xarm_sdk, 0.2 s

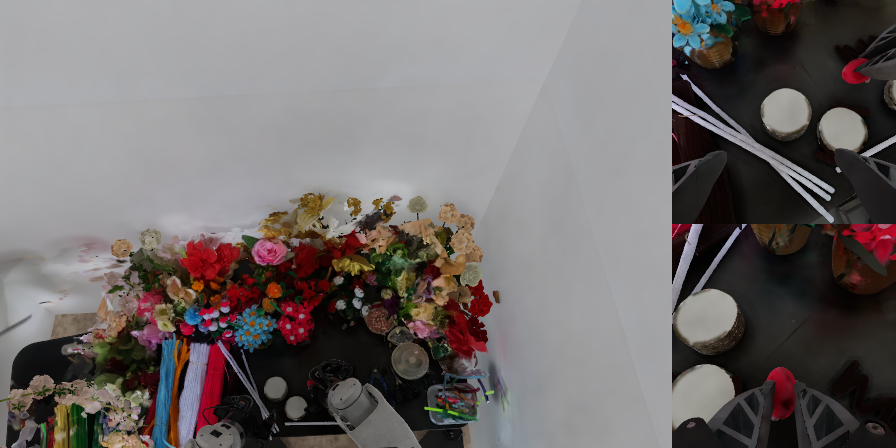R 322 80 49, 37 44 -82, 70 -71 -6, 13. L 266 226 101, 50 -27 -82, -46 -89 1, 82. Camera 28 1 1495, 47 0 -88, -5 -100 -2
right.set_servo_cartesian([321.7, 80.3, 48.8, -175.9, -34.9, 42.5])
right.set_gripper_position(130)
left.set_servo_cartesian([265.8, 226.0, 100.5, 179.0, -34.9, -26.8])
left.set_gripper_position(844)

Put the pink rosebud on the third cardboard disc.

right.set_servo_cartesian([288.5, 115.3, 52.8, -175.3, -36.0, 53.7])
right.set_gripper_position(80)
left.set_servo_cartesian([262.3, 251.5, 105.4, 178.8, -35.6, -23.0])
left.set_gripper_position(849)
